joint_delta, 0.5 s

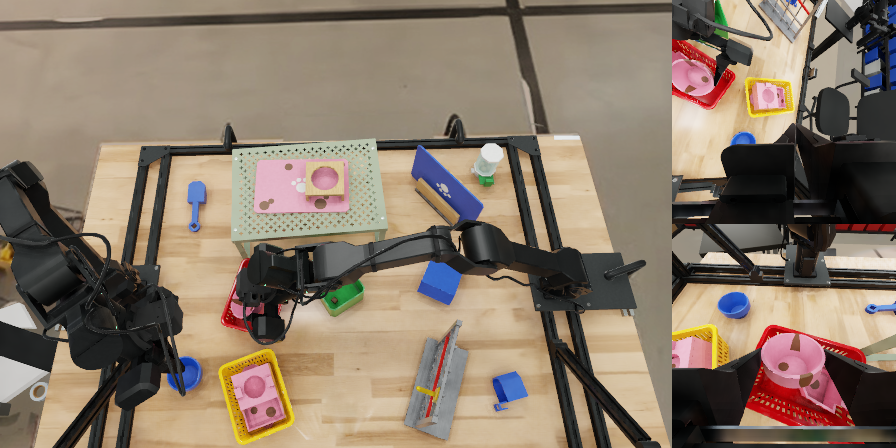R joints 4 144 125 -26 1 1, -38 191 92, -3 71 -71, 100 4 0, 68. L joints -51 61 65 -59 -10 -67, -189 267 247, -33 -50 -80, -86 -20 47, 0. Camera -308 7 1020, 43 0 -90, -2 -100 -2

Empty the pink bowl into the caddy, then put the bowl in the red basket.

R499505485520497498459
